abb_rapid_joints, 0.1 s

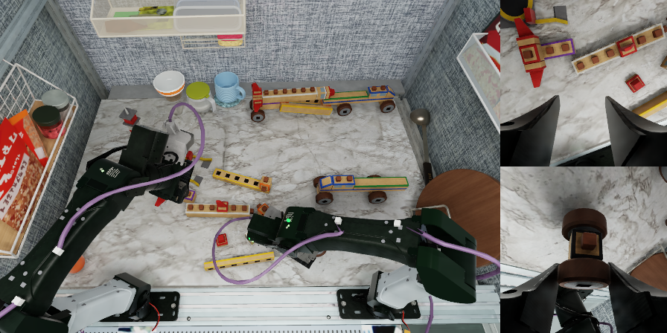R joints 68 88 57 -65 26 14, 133 -153 76, 37 -26 -89, 73 -51 45, 52. L joints -25 66 65 -54 0 0, 247 196 192, 53 -24 -82, -42 -91 0, 49. Camera -117 3 859, 54 1 -84, -1 -100 -2
T_ROB_R: MoveAbsJ [67.9,87.9,56.7,-65.3,25.6,14.0], vmax, fine, tool0;
T_ROB_R: g_MoveTo 51.9;
T_ROB_L: MoveAbsJ [-24.9,65.6,64.6,-53.9,0.0,0.2], vmax, fine, tool0;
T_ROB_L: g_MoveTo 49.1;

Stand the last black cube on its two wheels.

T_ROB_R: MoveAbsJ [71.1,81.8,50.4,-58.0,37.4,24.8], vmax, fine, tool0;
T_ROB_R: g_MoveTo 10.9;
T_ROB_L: g_MoveTo 49.7;
